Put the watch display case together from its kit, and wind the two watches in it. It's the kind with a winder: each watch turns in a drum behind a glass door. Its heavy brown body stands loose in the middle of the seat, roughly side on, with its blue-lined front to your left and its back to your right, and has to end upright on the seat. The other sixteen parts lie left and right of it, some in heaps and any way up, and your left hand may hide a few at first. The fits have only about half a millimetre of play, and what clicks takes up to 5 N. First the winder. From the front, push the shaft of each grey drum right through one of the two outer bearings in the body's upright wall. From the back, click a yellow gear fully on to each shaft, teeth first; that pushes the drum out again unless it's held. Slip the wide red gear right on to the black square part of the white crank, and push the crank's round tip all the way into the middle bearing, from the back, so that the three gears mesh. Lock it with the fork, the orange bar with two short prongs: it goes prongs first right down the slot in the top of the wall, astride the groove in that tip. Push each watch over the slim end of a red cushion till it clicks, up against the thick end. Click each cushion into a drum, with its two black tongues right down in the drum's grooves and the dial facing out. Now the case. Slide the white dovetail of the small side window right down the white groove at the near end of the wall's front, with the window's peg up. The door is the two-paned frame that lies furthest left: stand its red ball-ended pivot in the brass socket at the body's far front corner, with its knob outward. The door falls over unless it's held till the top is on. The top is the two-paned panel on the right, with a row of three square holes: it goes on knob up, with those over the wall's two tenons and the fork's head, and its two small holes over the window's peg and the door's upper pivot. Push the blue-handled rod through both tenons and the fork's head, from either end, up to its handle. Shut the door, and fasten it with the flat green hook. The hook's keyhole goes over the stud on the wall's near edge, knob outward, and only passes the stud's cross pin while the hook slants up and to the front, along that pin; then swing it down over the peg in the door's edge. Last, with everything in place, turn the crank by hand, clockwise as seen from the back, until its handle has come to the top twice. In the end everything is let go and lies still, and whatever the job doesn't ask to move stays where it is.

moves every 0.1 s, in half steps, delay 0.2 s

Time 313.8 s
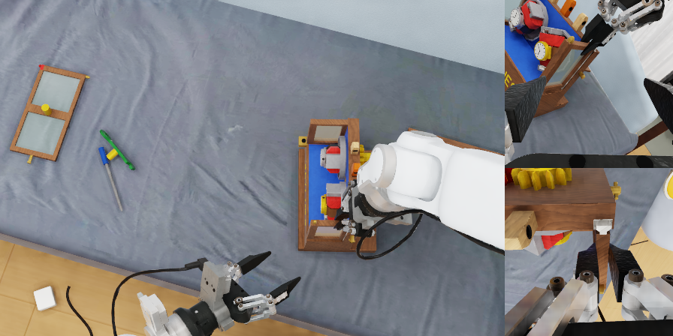C571 R538806329473596500498499400010e610674285 L518796312581517556555444438082e393731235

R500508500e507514496
R500504500e507512496
R500504498
R502504500
R502504500
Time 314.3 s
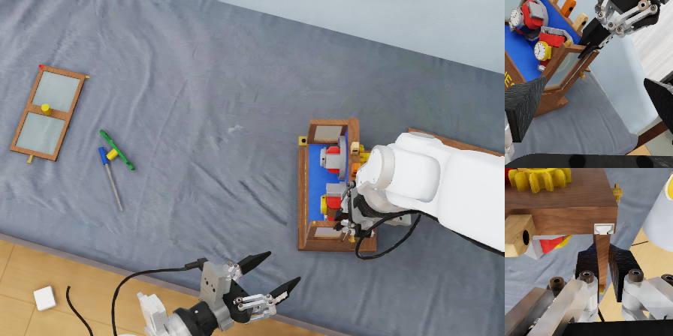C571 R538807329473596500498499400010e610676285 L518796312581517556555444438082e393731235

R500504500
R500504500
R502504500
R502504500
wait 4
R500502498500500500514 L490504509501506506500
R500500498500500500510 L479508516505510511500
R500498500500500500507 L459510533509514520500
L452516537511518526500
R506480500 L444514547513522528460
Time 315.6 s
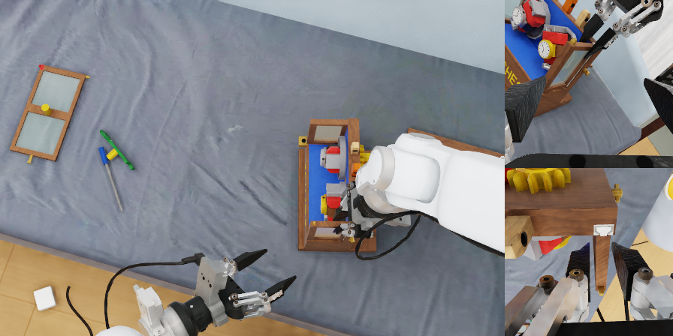C571 R538807329473596500498499400020e610676285 L515799313583522551554449433082e390728239

R510462499 L440516548514522530460
R509468502 L459510535509512518461
R505468503500504502500 L461508533509514518481
R506460499500506500500 L453516535510520524492
R504468501 L460508537509512518500
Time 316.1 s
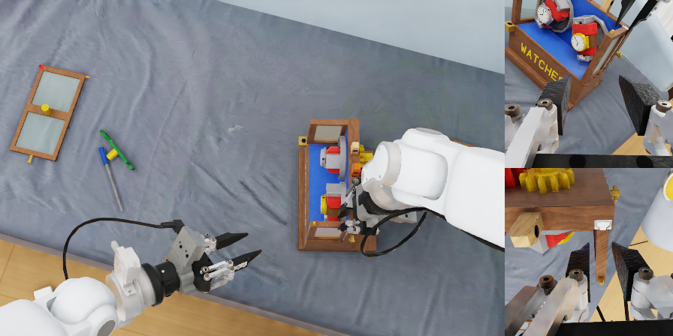C571 R540803329473596500498500400020e612673283 L504802321585534541552465422038e385720248

R499474502502510500500 L460508537509514518500
R500476498500520498500 L453516535511520526500
R498480500502514500500 L460510537511512518500
R497474503502518500500 L461508535509514518500
R500468500501530496500e502470493 L451516535511520526500
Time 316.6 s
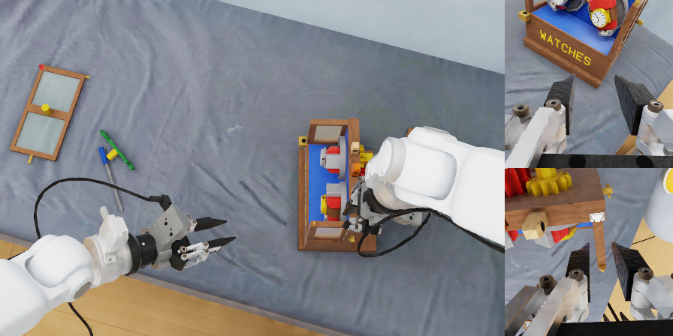C571 R541797329475597503488500401020e614669281 L494806329582547531545481413034e383714255

R496472501501520498500e490460501 L460506537509512518500
R507480504503518495500 L461508533508512516500
R514482507503530495500 L451518533510520524500
R505484503502520500500e497476497 L462508537509512518500
R513494509502520500500e492472500 L462506538509512518500
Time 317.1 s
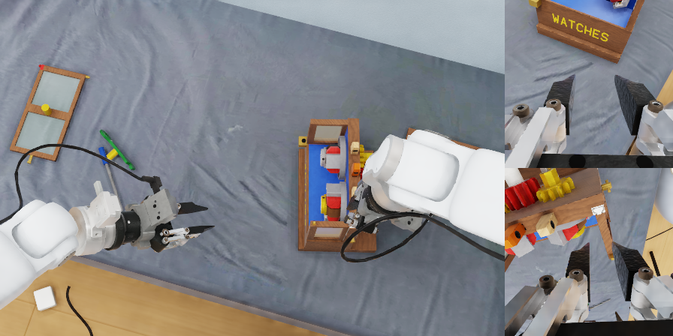C571 R542792330480597510467502406020e615665280 L484810335577559523533494406034e383711260

R538502521505530495500 L451516535508520525500
R528504513503522497500 L461508535508512516500
R531514515500520500514e494488501 L465506534508510516500
R544522526502528500514e489484505 L458516529508518523500
R551518530505522495510 L463508534509514518500e507508513
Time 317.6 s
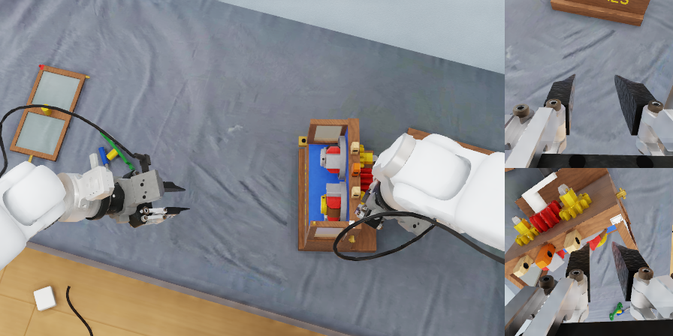C571 R547792333483597515446504416023e616664279 L473814343567572518519506402034e384711265

R546522527503520497500 L469506533508512515500e509510510
R549530531502524501500e493500506 L468510527508514516500
R560538534504526501500e490500509 L462508537509514518500
R545522524503514495500 L479504522505508511500
R541520523501514498500 L479504522505508511500
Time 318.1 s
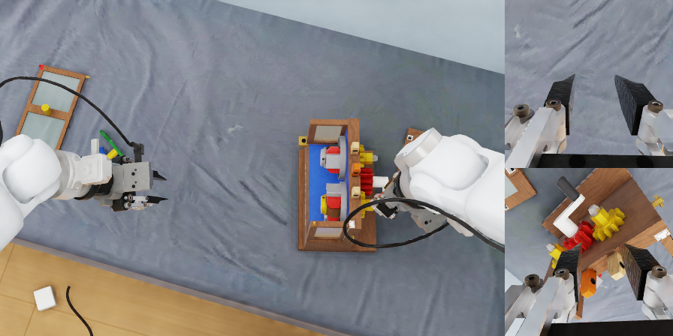C571 R560799341488597522429507430033e615663280 L463817350556581515504515401034e386712269

R544528528502520501500 L471512524506514517500
R560538534504526501500e499518504 L465510534509514518500
R540526519502516500500e490504509 L481504521507508511500
R540524521503514497500 L478506520505510511500
R545528530504520501500 L469510522506514517500
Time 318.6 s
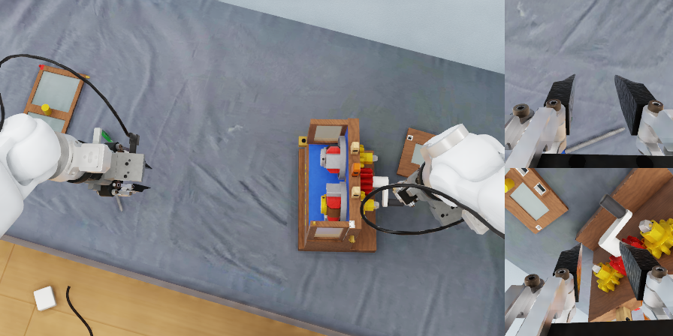C571 R569804347492596526420509441033e615666281 L457819355548587514493520402034e388712272

R558536535504524501500 L463508534509514518500
R538524521502516501500 L478504520504508509500
R536522522504516501500 L478506520505510511500
R545528530505520503500 L469512524506514517500
R558536535507524502500 L467510531509516518500
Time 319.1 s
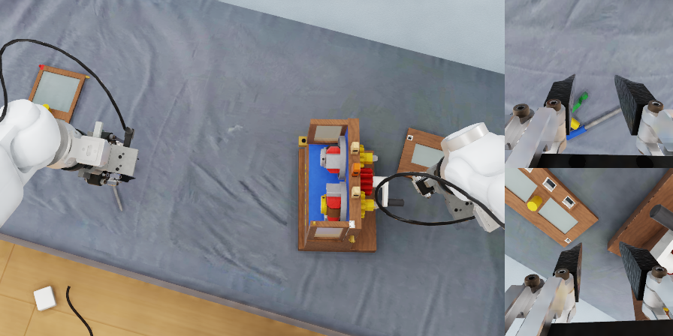C571 R580811354496595530412511454033e615672281 L449821360538591514481523405034e389713276

R536522522505516503500 L480504519505508511500
R536524520505518503500 L476506520505510513500
R543530530507526504500e498536500 L462512528507516519500
R548534527505526503500 L464512530506514517500
R545540524507526502500 L459512535509516520500
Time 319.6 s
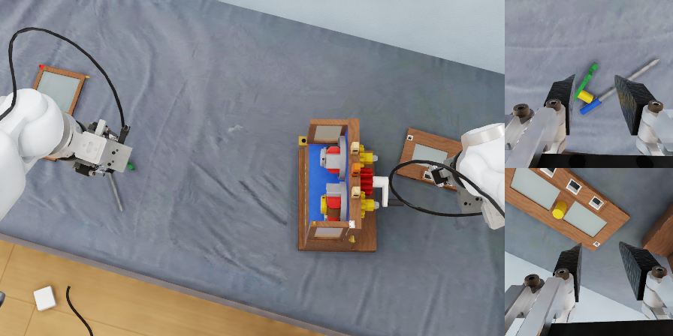C571 R591818361500593536404510473033e616680280 L440824367524596516464524410034e392714279

R542542528511532503500 L450516539511522526500
R524530514505522505500 L470510528508514516500
R514528507505522505500 L468510529508512516500
R514530513512530507500 L452514537510520524500
R509528502507520504500 L470510526506514517500
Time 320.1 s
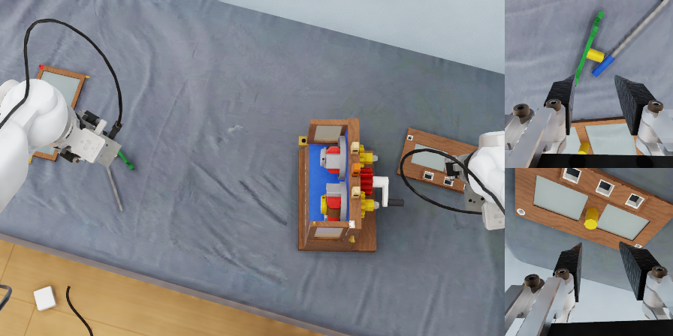C571 R600826367506591541400509495033e615690280 L430827375509597521447523418034e395715283

R505528495505520505500 L470510526506514517500
R501526504510528508500 L454514537510520524500
R497522497506520507500 L467510525506512517500
R499522494505516505500 L467512525506512517500
R503516503507520504500 L454514538510520524500
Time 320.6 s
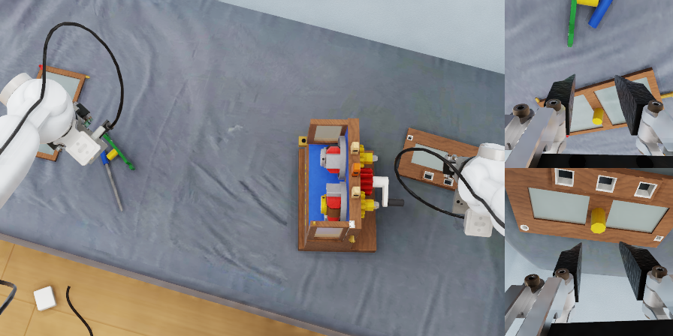C571 R601833367510588545401504516033e615697278 L419830382495596528433517428034e398716287

R499516496503514503500 L467512525506514517500
R498510499502508501500e502520491 L472510521505512513500e514514505
R497506503505508503500e504518491 L468510529506514517500e514514507
R498508500503508503500 L467514523506512517500
R501506498 L483508513502506510500
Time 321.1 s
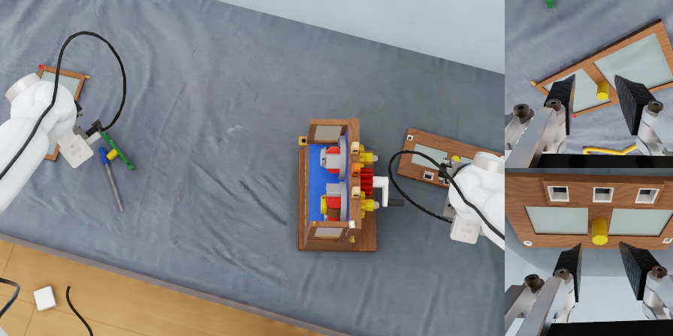C571 R601836368514586548404501526033e615702277 L410833390484592536421510439034e401718289

L485504512502506508500
L484504517504508509500
L483506513504508509500
L486504510501506506500
L490502509501504506500
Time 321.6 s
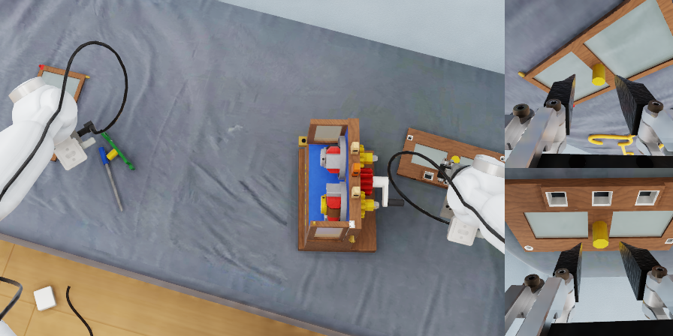C571 R601837367514586548404500528033e615703276 L405835393479589540417505445034e403719290

L490502511503504505500
L492504510503504505500
L488502509501504506500
L492502508
L497500505
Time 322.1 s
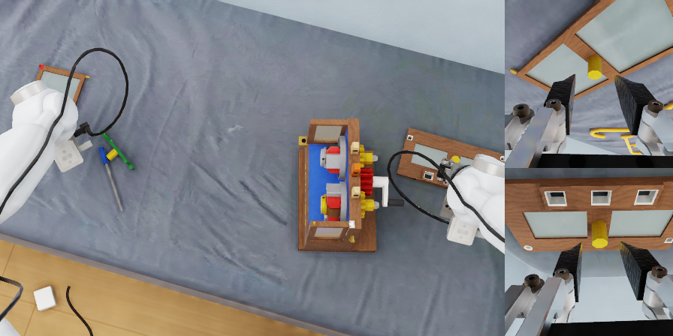C571 R601837367514586548404500528033e615703276 L402836395475587543415501448034e404720291

hold
hold
hold
R502512508 L498510509502502501500
R504524517498502500500 L493524514
R505530519 L489532513
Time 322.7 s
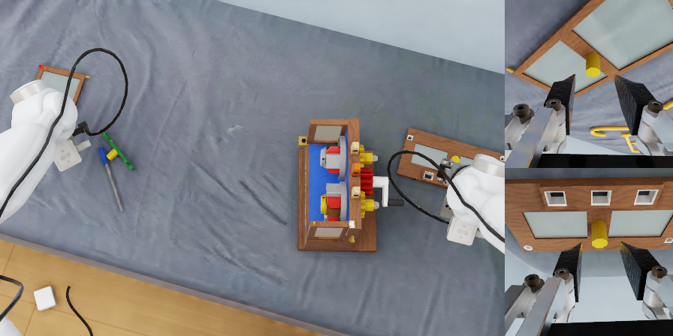C571 R601837368514586548404500528033e615704277 L401836396475587543414501449034e405720292

R505528521 L487530516500500502500
R506526515 L489524513
R503524512 L492522510
R502520510 L492516508
R502516508 L494514508
